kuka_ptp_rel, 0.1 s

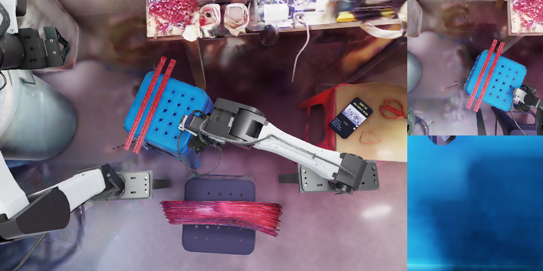R joints 64 177 89 23 -1 -1, 199 98 -320, 16 39 -91, 90 -43 -2, 98. L joints 12 77 98 -83 7 11, 278 350 315, 48 -2 -88, -1 -100 1, 98. Camera 1 1 823, 16 6 -99, -4 -100 -7

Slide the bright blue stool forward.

R: PTP_REL {A1 0.58, A2 1.15, A3 3.73, A4 -2.22, A5 0.66, A6 1.14}
L: PTP_REL {A1 -0.71, A2 -0.76, A3 -1.61, A4 1.13, A5 -0.53, A6 -1.05}
